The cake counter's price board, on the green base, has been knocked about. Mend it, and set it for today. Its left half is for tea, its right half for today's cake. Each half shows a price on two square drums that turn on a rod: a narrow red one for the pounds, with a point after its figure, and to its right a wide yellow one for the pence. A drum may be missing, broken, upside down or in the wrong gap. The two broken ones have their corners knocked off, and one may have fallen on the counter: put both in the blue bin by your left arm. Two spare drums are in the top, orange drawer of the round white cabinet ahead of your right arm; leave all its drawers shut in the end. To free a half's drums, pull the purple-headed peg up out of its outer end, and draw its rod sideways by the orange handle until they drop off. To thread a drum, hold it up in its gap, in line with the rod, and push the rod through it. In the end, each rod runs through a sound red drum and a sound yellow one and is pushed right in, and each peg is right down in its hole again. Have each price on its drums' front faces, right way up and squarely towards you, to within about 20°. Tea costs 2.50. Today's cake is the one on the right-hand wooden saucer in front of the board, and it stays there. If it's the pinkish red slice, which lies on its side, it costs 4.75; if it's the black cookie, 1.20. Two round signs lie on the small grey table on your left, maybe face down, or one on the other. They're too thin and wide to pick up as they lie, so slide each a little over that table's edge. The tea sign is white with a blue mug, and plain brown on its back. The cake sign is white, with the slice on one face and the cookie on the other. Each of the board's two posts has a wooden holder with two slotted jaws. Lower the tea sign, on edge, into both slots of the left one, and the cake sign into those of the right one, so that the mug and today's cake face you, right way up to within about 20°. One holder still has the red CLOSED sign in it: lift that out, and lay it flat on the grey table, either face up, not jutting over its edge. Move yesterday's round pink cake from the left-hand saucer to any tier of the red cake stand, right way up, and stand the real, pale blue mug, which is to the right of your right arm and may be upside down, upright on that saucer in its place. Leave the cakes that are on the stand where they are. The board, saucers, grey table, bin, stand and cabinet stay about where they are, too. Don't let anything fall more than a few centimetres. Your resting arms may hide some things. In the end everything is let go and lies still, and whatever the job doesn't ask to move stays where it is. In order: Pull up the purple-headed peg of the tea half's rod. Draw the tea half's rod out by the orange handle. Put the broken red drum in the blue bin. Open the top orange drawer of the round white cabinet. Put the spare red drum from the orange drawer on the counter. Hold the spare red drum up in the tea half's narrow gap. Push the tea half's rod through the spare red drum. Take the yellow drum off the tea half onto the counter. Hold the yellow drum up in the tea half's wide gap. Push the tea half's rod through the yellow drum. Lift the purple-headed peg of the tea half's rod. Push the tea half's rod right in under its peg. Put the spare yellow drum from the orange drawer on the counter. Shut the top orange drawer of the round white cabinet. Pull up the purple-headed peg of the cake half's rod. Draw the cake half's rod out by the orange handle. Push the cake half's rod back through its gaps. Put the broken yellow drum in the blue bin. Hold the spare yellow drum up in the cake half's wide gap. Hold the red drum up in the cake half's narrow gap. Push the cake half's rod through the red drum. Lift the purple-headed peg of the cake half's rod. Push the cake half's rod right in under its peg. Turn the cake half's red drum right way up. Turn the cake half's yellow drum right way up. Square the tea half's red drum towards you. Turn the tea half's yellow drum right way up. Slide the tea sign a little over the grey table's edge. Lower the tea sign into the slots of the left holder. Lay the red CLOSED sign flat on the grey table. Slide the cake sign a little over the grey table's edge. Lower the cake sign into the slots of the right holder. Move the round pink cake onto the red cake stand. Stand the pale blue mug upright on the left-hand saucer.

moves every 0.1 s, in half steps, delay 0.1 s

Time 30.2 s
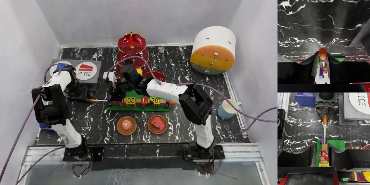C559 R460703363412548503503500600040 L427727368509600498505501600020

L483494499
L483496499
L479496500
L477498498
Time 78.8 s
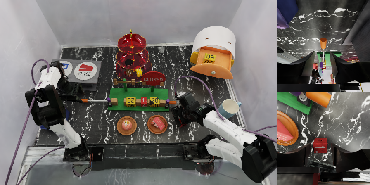C559 R557728339485590540593499536063 L419718368511599499503501600045

R503522482493494498500
R505524480491494498500
R505522480491494498492
R505520480493496498492
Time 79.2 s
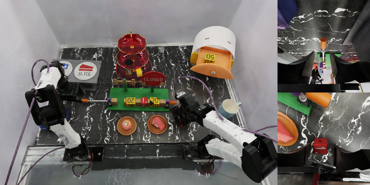C559 R557730338485591539593499537061 L419718368511599499503501600045

R502512487496498499484
R500506494498498501484
R499500498500500500484
R500500500500500500484
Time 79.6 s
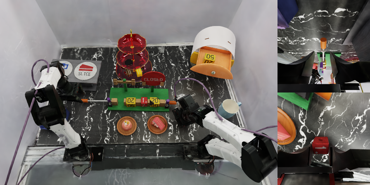C559 R558731336485592537592500538042 L419718368511599499503501600045

R500500500500500500484
R500500500500500500492
R500500500500500500492
R500500500500500500492
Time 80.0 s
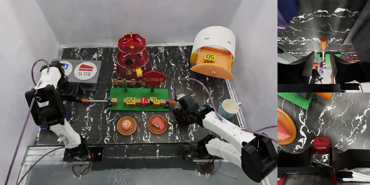C559 R558731336485592537592500538042 L419718368511599499503501600045

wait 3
R500476500
R500454500
R493424504500496500490
R481400514502492501490
R458388529504482501490
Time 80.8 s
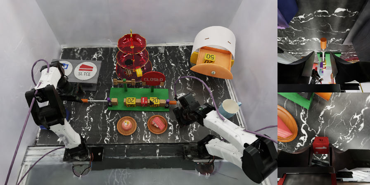C559 R557724337484591538592500539042 L419718368511599499503501600045

R443394533502472499490
R415404545499458496490
R398412557499450496490
R377418565501442498490
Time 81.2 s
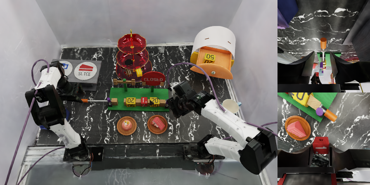C559 R545709346478591536584499554042 L419718368511599499503501600045

R363426567504438499490
R353438561504436501490
R346448557504434501490
R341464548507434502490
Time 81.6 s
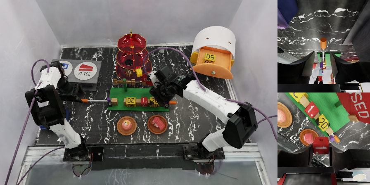C559 R522700357469590529564497577042 L419718368511599499503501600045

R339474540507434502490
R335490527507434502490
R333498521507434504490
R339512511506436505490
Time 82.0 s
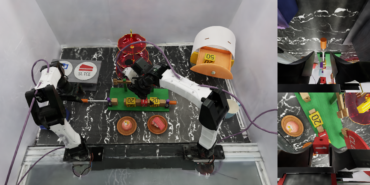C559 R496700365460589521537495593042 L419718368511599499503501600044

R349522504505440503490
R375532499502448501490
R396540495500456500490
R439540491497470497490
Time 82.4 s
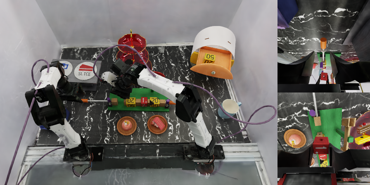C559 R476706367456589513514493599042 L419718368511599499503501600044

R468538491494482495490
R487518491494490495490
R491498492496494501490
R490486493
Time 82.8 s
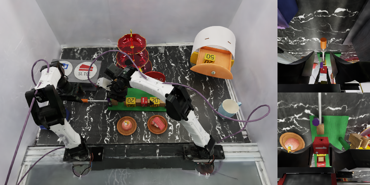C559 R472714367459591507505495600042 L419718368511599499503501600044

R490484493
R491484492
R492484494
R492484494
